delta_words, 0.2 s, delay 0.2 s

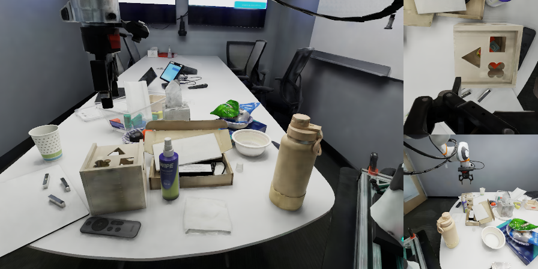R -213 167 498, 0 100 0, 20 0 -98, 87. Camera 449, 1 45 89, 100 -2 0

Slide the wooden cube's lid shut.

R left 2 down 2 tipaway 0 close 1
